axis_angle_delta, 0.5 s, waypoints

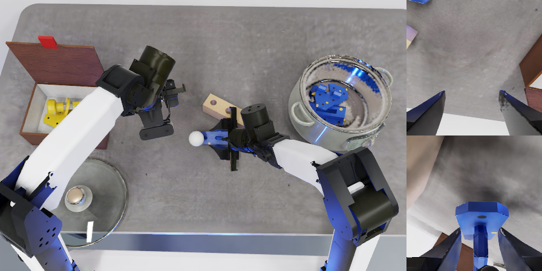R 379 -26 31, 33 66 -68, -89 -2 -45, 36. L 404 124 195, 46 3 -89, -20 98 -7, 54. Camera 2 1 882, 41 0 -91, 1 -100 1

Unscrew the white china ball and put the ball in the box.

right position: 0.7 1.0 1.9; rotation: 0.74 -0.60 0.32 5.0; gripper: 0.0
left position: -3.6 -4.8 -0.4; rotation: 0.47 0.01 -0.88 24.1; gripper: 5.4
